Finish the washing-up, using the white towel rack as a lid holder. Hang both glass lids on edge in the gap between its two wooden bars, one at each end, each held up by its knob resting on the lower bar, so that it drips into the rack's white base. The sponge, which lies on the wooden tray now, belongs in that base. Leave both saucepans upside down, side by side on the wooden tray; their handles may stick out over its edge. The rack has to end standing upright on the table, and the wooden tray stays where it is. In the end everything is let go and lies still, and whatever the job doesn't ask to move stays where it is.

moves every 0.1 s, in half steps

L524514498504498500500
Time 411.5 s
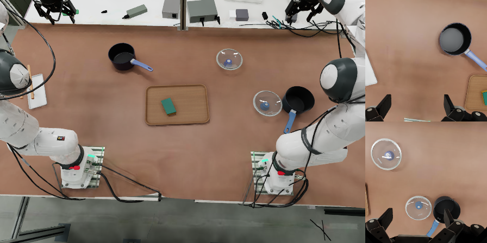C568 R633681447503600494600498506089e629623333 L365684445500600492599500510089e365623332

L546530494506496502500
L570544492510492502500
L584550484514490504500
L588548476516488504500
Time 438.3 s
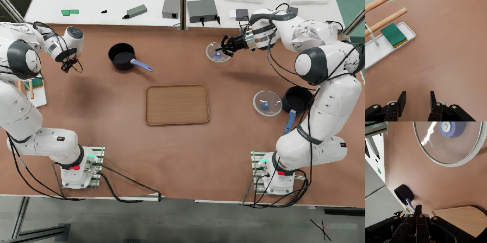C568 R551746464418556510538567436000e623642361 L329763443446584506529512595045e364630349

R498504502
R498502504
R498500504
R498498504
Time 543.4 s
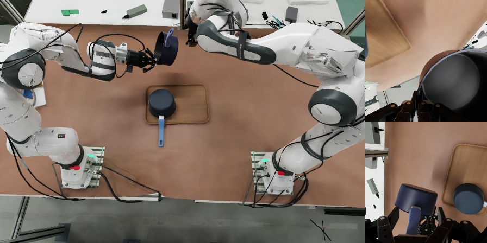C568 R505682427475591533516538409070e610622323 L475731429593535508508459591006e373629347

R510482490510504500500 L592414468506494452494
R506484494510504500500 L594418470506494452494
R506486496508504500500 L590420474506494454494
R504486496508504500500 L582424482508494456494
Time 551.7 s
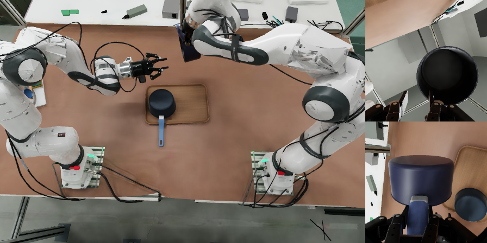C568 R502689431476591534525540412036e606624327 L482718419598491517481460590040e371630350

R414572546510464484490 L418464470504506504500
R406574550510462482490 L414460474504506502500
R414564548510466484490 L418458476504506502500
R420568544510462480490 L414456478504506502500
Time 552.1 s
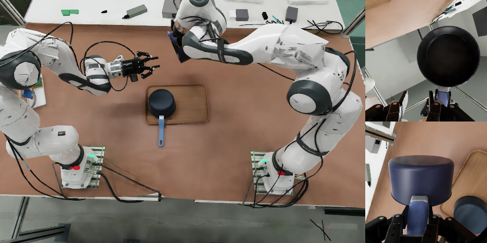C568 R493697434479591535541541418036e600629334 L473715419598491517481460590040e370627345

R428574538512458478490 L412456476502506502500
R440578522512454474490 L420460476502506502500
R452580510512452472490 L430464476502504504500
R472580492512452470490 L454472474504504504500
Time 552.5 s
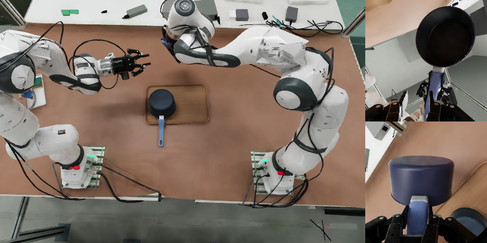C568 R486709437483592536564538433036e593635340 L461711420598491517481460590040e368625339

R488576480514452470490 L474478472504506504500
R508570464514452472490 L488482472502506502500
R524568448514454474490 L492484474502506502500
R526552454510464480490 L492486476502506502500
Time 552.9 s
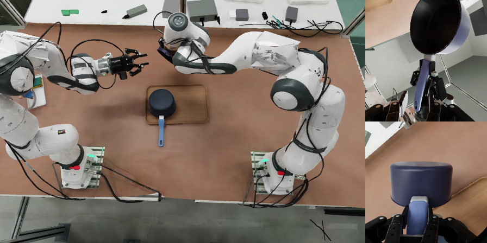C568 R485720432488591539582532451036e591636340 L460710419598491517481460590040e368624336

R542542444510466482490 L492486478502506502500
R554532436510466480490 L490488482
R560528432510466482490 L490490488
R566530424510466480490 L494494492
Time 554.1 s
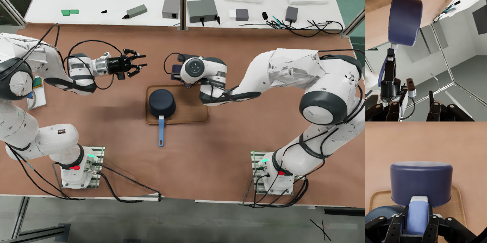C568 R508737405494589546600509496036e603624325 L458709416599492514484459590040e369623332

R542512450508476488490 L502502504
R534508460508480490490 L502502504
R528504466506482492490 L502502504
R522502470504484494490 L502502504
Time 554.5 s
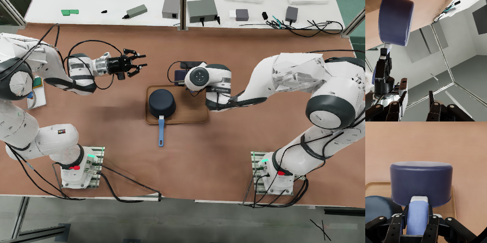C568 R512739401495588548600504503036e606623322 L458709416599492514484459590040e369623332

R518500474504486496490 L502502504
R516498476504486496490 L502502504
R516498476506488496490 L502502504
R514498476506488496490 L502502504
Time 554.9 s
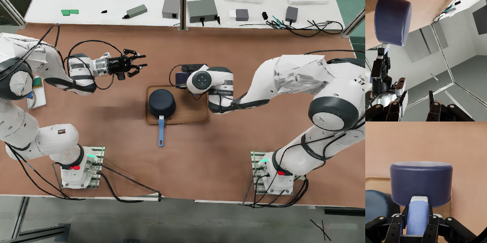C568 R514741398495588548600501508036e607622320 L458709416599492514484459590040e369623333

R512496478504490496490 L502500504
R508494482504492498490 L502500504
R506492488504494500490
R504490490504494500490
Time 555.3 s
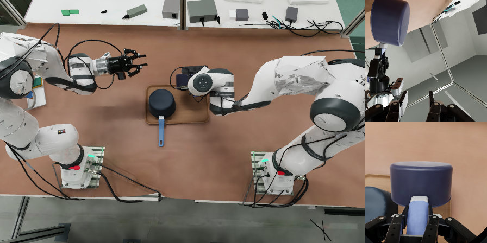C568 R515741397495587548600500510036e607622319 L458709417599492514484459590040e369623334

R504490492504494500490
R504490492
R504492492
R504494494
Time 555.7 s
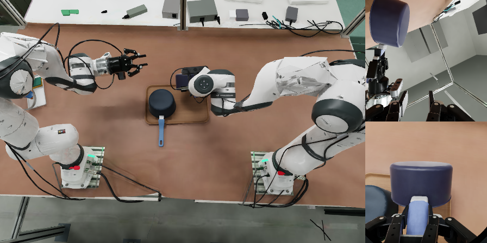C568 R515740396494587550599500512036e608621318 L458709417599492514483459590040e369623334

R502496498
hold
R500500504
R500502504
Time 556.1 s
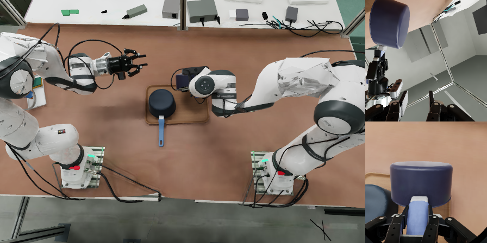C568 R516740395494586550599500513036e609621317 L458709417599492514484459590040e369623334

R500502504
R498502502
R498502500
R496502500
R496502500
R498502500
R498502502
hold
R498524500
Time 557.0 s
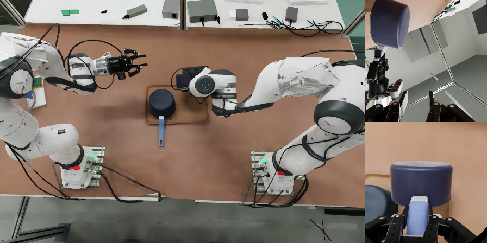C568 R516740395494586550599500512036e609621317 L458709417599492514484459590040e369623334

R498544496
R498558494
R498568490
R496560490496506502490
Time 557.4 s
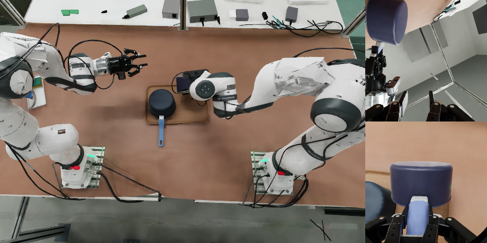C568 R517745394494586551599499514036e607622320 L459709417599492514484459590040e369623334

R496548490496506502490
R496534490498506502490
R496526488
R496524482
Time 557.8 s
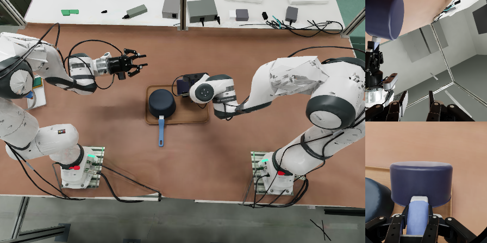C568 R517750393494586550599499513036e606623322 L459709417599492514484459590040e369623334

R496528474
R498540460
R498552448
R500564440
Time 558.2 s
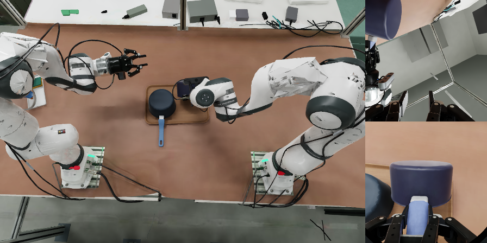C568 R517752390494585552599499513036e605623321 L459709417599492514484459590040e369623334

R502576432
R502588432494504500490
R502594434492504500490
R502600442492504500490
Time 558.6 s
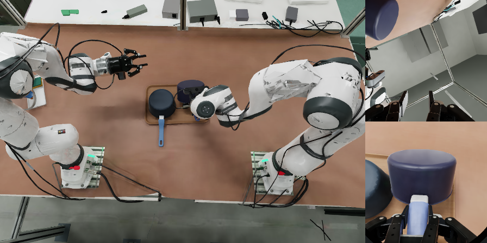C568 R518760382493585552599500513036e603624322 L459709417599492514484459590040e369623334

R504602448494504500490
R502582462494504500490
R502578468494504498490
R502572474494504498490
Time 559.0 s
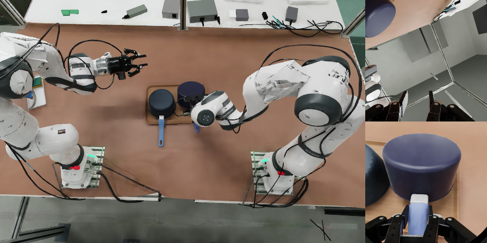C568 R518769376493586551599500514036e598626326 L458709417599492514484459590040e369623334

R500566478496506500490
R498558484496506500490
R498554486496506500490
R496550490
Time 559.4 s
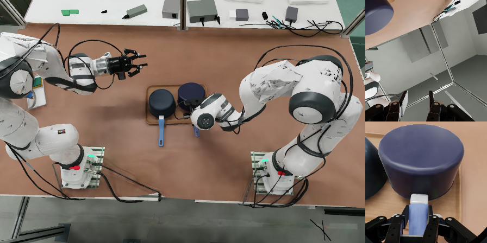C568 R519774374493586550599500514036e596628328 L458709416599492514484459590040e369623334

R496548490
R496544492
R496544492
R498542492
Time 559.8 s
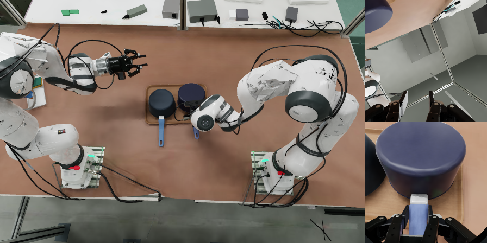C568 R519777373493586550599500514036e594630329 L458709416599492514484459590040e369623334

R498544492
R498538494
R498534496
R496528496
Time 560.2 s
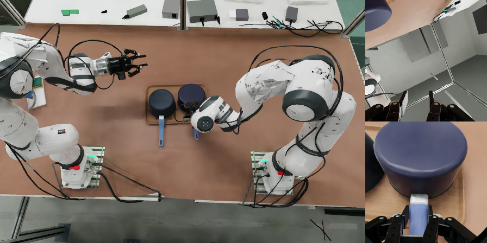C568 R519779373493587550599500514036e593631330 L458709416599492514484459590040e369623334

R496526498
R498524498
R498524498
R498522498
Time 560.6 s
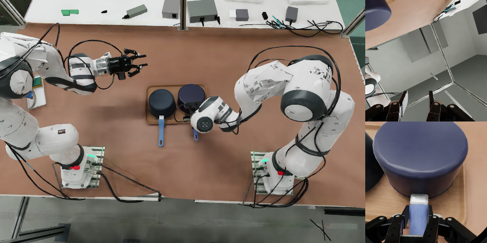C568 R518781373493587549599500513036e592631331 L458709416599492514484459590040e369623334

R500518498
R500510500
hold
hold
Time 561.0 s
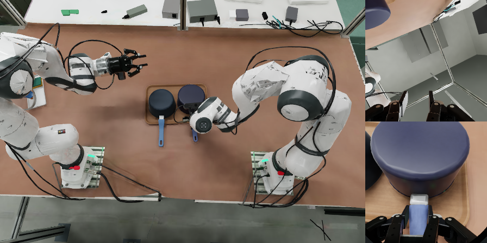C568 R518782372494587549599500512036e590632331 L458709416599492514484459590040e369623334

R504500502
R504500502
R504500502
R504500502
R504500502
R504500502
R504500502
R504500502
R504500502502500500525
R502500500500500500525
R502500500500500500525
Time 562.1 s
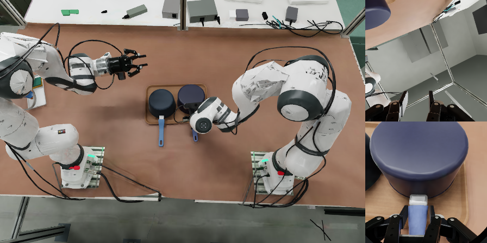C568 R518782373494586550599500511048e590632331 L458709416599492514484459590040e369623334

R502500498500500500519
R498500494498498500507
R498500494
R498500494
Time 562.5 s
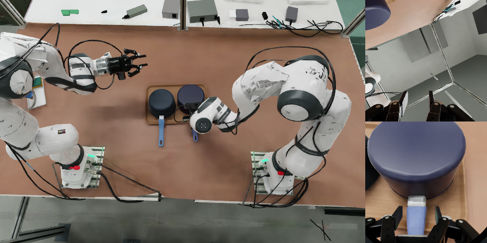C568 R519782373495586550599499511060e590632331 L458709416599492514484459590040e369623334

R498500494
R498500494
R498500494
R498500494
R498500494
R502478484
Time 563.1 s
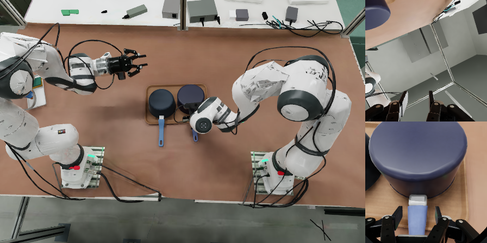C568 R518782373494587550599500512060e590632331 L458709416599492514484459590040e369623334

R504454472
R508422460
R516392456
R524358466
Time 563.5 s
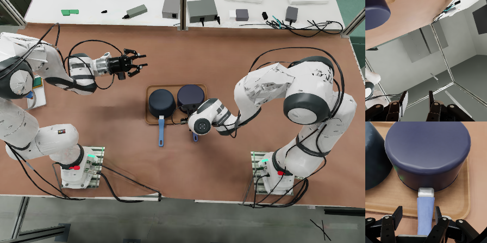C568 R515776367493588547599501513060e594629327 L458709416599492514484459590040e369623334

R532338478
R536348492506504498500
R540368500506504498500
R538414502506504498500
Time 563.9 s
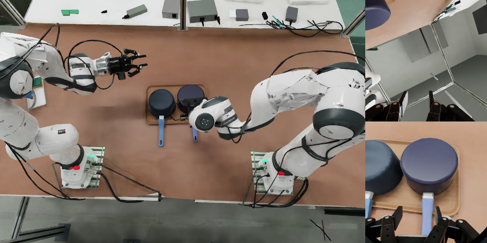C568 R515758365492587548599502513060e605622315 L458709416599492514484459590040e369623334

R536454502504504496500
R532482500502504496500
R526494498498504494500
R522494500498504496500
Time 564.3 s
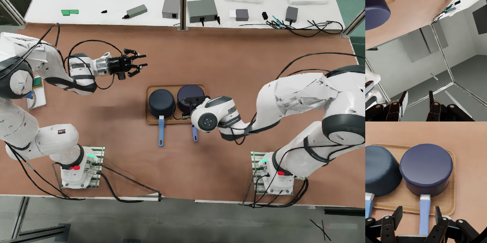C568 R517753365492586550599501513060e609620311 L458709416599492514484459590040e369623334

R520492500
R516490502
R514490500
R508490500
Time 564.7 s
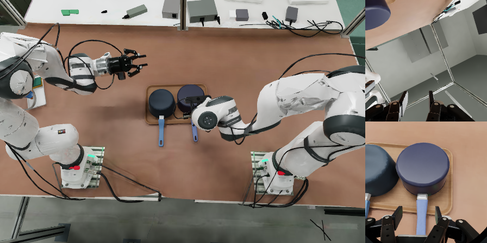C568 R519753365494587549599500512060e610620311 L458709416599492514484459590040e369623334

R504492498
R502496500
hold
hold
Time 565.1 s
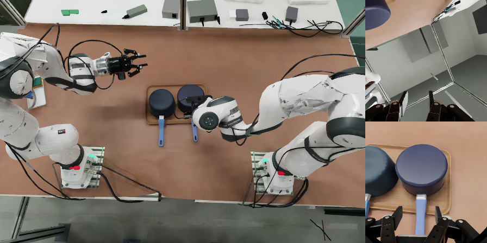C568 R520751365494586550599500512060e611620310 L458709416599492514484459590040e369623334

hold
hold
hold
R498502500
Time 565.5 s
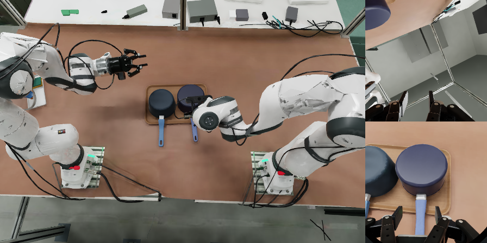C568 R520751365494586550599500512060e611620310 L458709416599492514484459590040e369623334

R496502500
R496502500
R496502500
R496502500
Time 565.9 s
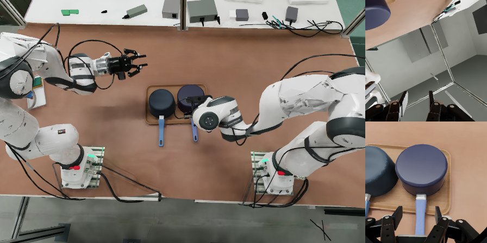C568 R520751365494586550599500512060e611620310 L458709416599492514484459590040e369623334

R496502500
R496502500
R496502500
R496502500
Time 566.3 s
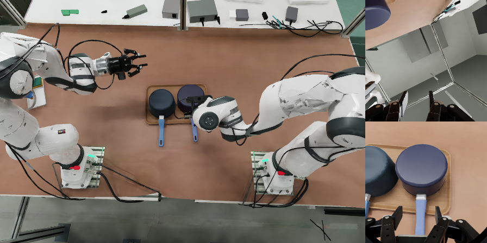C568 R520751365494586550599500512060e611620310 L458709416599492514484459590040e369623334

R496502500
R496502500
R496502500
R498502500
R498504500
done
